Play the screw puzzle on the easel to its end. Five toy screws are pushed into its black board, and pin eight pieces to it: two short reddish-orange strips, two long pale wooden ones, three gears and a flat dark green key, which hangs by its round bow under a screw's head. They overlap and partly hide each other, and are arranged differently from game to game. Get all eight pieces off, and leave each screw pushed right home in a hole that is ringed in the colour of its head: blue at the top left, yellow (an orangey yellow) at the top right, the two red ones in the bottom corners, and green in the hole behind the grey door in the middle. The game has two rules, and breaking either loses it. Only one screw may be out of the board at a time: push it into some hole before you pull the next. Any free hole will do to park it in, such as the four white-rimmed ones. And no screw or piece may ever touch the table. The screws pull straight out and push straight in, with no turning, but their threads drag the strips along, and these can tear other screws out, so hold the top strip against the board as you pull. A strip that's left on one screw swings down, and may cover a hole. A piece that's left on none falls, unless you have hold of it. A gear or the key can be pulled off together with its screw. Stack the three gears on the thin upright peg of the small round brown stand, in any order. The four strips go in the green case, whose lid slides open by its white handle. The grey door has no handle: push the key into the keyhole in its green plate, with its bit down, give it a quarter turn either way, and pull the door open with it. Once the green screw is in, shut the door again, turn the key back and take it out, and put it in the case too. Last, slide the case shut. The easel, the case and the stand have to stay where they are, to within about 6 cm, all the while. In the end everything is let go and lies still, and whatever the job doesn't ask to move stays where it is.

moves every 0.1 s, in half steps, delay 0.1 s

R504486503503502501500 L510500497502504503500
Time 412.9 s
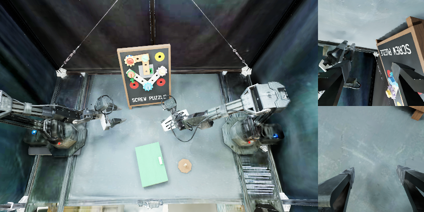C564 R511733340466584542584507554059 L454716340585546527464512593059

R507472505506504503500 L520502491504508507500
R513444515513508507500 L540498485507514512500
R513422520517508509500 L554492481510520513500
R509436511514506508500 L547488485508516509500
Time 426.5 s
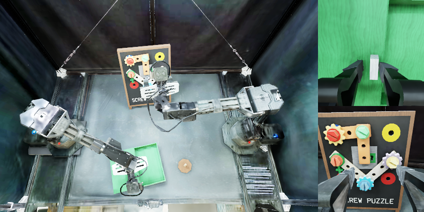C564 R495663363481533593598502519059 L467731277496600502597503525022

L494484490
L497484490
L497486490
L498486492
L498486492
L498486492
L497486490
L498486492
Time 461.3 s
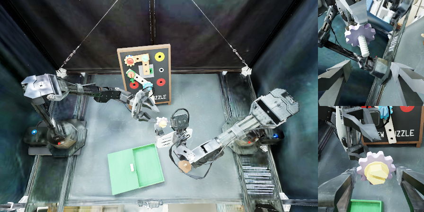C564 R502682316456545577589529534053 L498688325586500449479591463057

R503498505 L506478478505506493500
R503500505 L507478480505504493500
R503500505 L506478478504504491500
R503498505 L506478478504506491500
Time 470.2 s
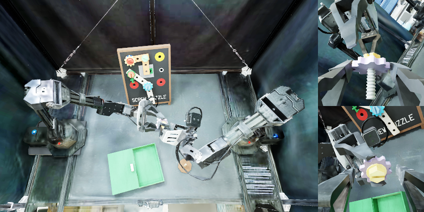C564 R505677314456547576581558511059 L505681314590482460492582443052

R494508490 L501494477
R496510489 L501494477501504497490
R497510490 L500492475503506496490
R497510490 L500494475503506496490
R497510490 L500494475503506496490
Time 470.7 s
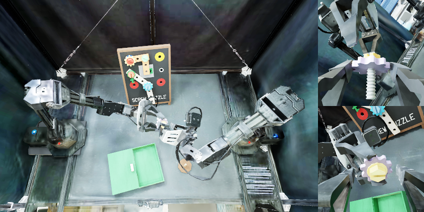C564 R505677314455548576580558511059 L505681314590482460492582443052

R497510490 L501494477501504497490
R499510489 L501492477503504496490
R498510492 L501492477503506496490
R497508490 L499492473503506496490
R497508490 L500492475501506497490
R499510489 L500492475502506495490
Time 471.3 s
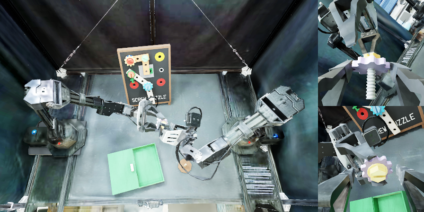C564 R505677314455548576580558511059 L505681314590482460491582444052

R497508490 L501490477502504495490
R497508490 L501494477
R499510489 L501492477
R499510489 L500496475501506497490
R497508490 L500496472503506496490
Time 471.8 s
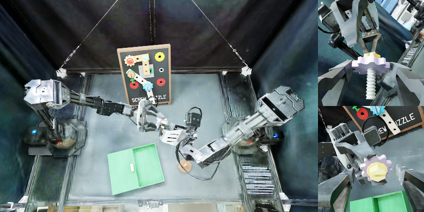C564 R505677314455548576580558511059 L505681314590481460492582443052

R497508490 L499494473503506496490
R498510492 L499494473501506497490
R499510489 L501494477501506497490
R497508490 L501494477
R497510490 L500494475501506497490
R499510489 L501492477503504496490
R497508490 L500494475503504496490
R499510489 L501494477
R497508490 L500494475503506496490
R497508490 L500492475503506496490
R499510489 L500494475503506496490
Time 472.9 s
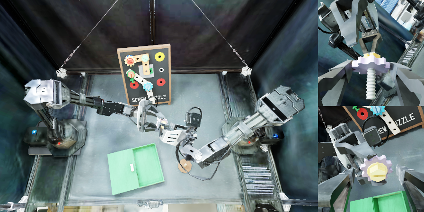C564 R505677314455548576580558511059 L505681314590482460492582443052

R498510492 L500492475503506496490
R497508490 L500492475503506496490
R497508490 L500494475
R497508490 L501492477
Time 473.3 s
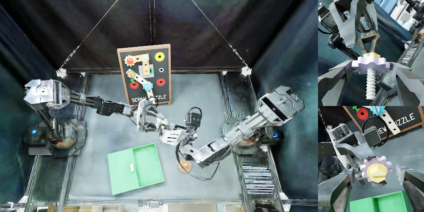C564 R505677314455548576580558511059 L504681314590482460491582444052

R499510489 L501492477
R496520484500500500500 L501492477
R492528482503498501500 L501490477
R492534477 L501492477
R493532479 L501492477
R494524481501496497478 L501492477
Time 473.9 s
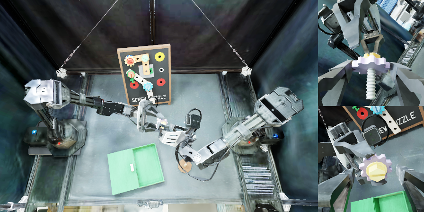C564 R504679313455546576579560511059 L504681314590482460491582444052

R496520484503496496478 L502492476
R497518486501496497477 L501492477
R497518486501496497488 L501492477
R497516486501498497493 L501490477
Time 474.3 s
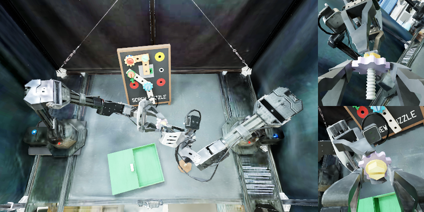C564 R504679313455546576579560511030 L504681314590482460491582444052

R497514486 L501492477
R495516491 L501492477
R494520497 L501490477
R491520500 L501492477
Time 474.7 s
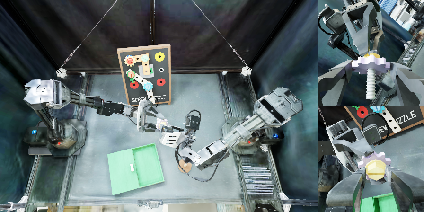C564 R504680313454546576579560511027 L504681313590482459491582444052

R490520503 L501492486
R489522509 L501492490
R491522508 L500492488
R491518509 L500492488
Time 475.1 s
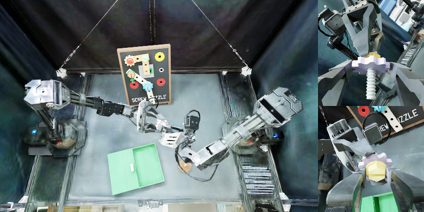C564 R503680312453546576579560513027 L504681313589482459491582444052

R493516508501502497474 L501492486
R493518508501502497474 L501492486
R493516508501502497478 L501492486
R494516510501504497478 L501490486
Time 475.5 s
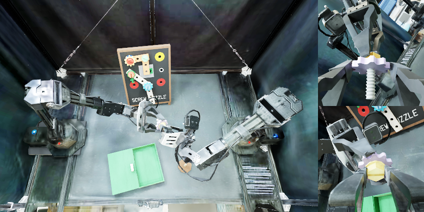C564 R503680312453546576579560513023 L504681313589482459491582444052

R493516508501502497478 L501490486
R493516508 L501490486
R493516508 L501490486
R493518508 L501492486
R493516508 L501490486
R493516508 L500490484
R493518508 L502492487
R494516510 L501492486
R493516508 L501494486
R493516508 L500492484
R493518508 L501492486
R494514506 L501494493499500498490
R495510503 L499496498
R500502496499502498490 L501496497
R504494486497500499490 L500494496
R510488476 L499496498
R515482466
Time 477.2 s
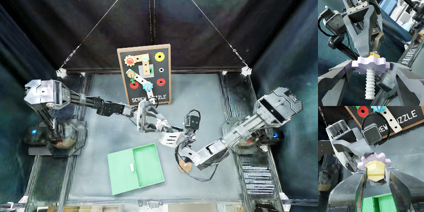C564 R504680313454546576579560512023 L505681313589481459492582444052

R521478456
R524476452
R527468450 L498496497
R530460451 L496492500
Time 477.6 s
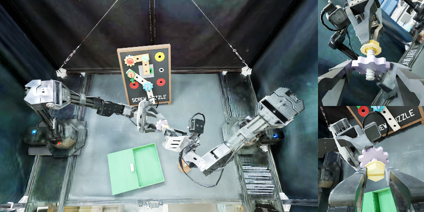C564 R507676307454546576579560512023 L505681313589481459492582443052

R534442467 L489492501503502498490
R537428484 L484496504506502494490
R523452492 L486496508504500495490
R518460511 L489504513509500495490
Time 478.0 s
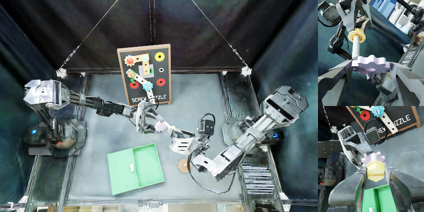C564 R513666304455546576580560511023 L503680311588480456491583446052

R518460529500498500490 L493510516514502492490
R517458539 L494512517514502492490
R515464551 L501516513517504490490
R514472561 L507516508523508485490
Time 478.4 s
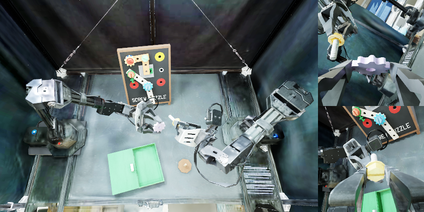C564 R517658309454546576579561511023 L502682310585481452493588452052

R510476554 L507510505522508486490
R504482548 L513512499525508484490
R501488543 L519514494530510481490
R498496529 L524518486535512476490
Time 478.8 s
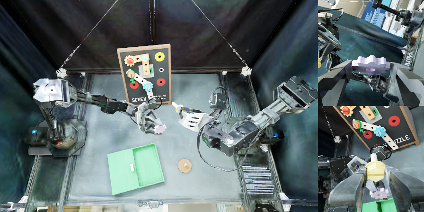C564 R519652320454546576579561510023 L503685308580481443498594466052

R495504512500498496490 L522518478536516475490
R495510498502496495490 L522518478536516478490
R492512493502496495490 L523518480536516478490
R492512493 L525516479537514477490
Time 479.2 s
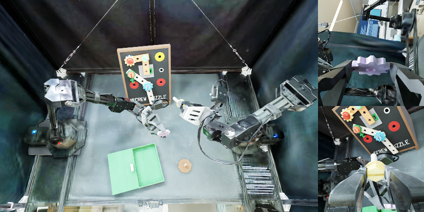C564 R520651324454546576579560511023 L507688304571484431509599487052

R493512492 L525518479536514475490
R492512491 L524518477536514475490
R492512491 L526518476537514477490
R492512493 L526516476537516477490
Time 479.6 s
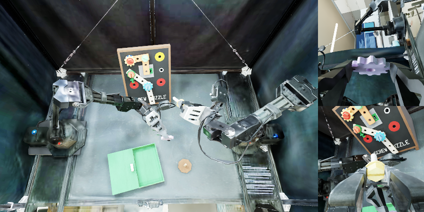C564 R520651324454546576579560511023 L511692299561493421524597509052

R492512491 L527518478537516477490
R493512492 L527516478536516475490
R492512493 L528516480536514475490
R492512491 L527516478536514475490
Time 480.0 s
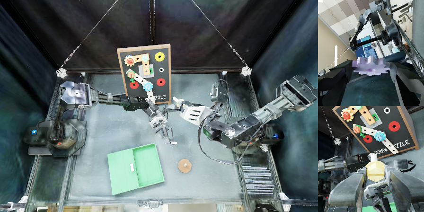C564 R520651324454546576579560511023 L514696295552502415537590525052

R491512491 L527514478536514475490
R493512492 L528514480536514475490
R492512491 L529512479536514475490
R493510492 L528512480536514475490
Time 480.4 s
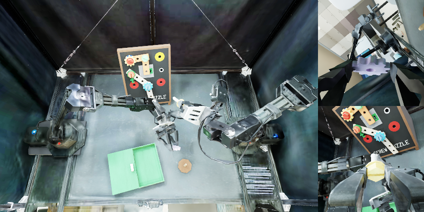C564 R520651324454546576579560511023 L518700290544515411551577538052

R492512491 L528510477535514473490
R492512493 L529512479535512473490
R492512493 L530512481538512474490
R492512491 L531510482538512474490
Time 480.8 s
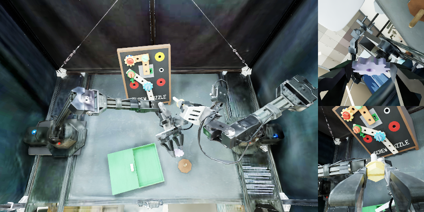C564 R520651324454546576579560511023 L522705285537531412566557548052

R492512491 L531508478537514472490
R492512491 L532508480535514473490
R492512491 L532506480535514473490
R492512491 L530506481535514473490
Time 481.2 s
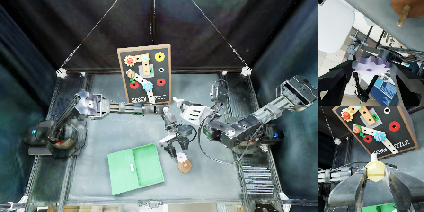C564 R520651324454546576579560511023 L525709281533545417578536551052

R492512491 L531506482535514473490
R492512491 L529512486535514473490
R492512491 L526514490534512472490
R491512491 L519518496527508478490
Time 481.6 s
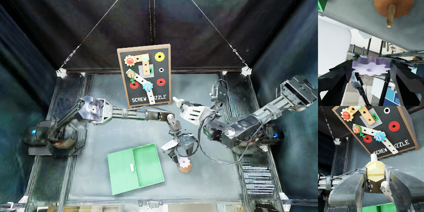C564 R520651324454547576579560511023 L528713277531557424586517548052

R493510492 L513520499521506484490
R495506496 L512516505514502488490
R496504497 L512508505509500491490
R498506497 L509508504503500494490
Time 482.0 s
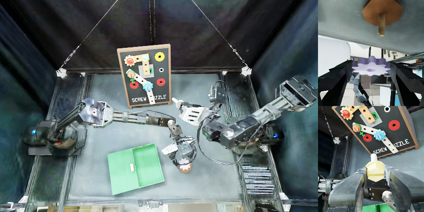C564 R520652323454547576579560511023 L529718276532563429590504544052

R498504497 L506508503503500496490
R498504497 L505508504
R496504497 L506506503502498495490
R498506497 L505500502
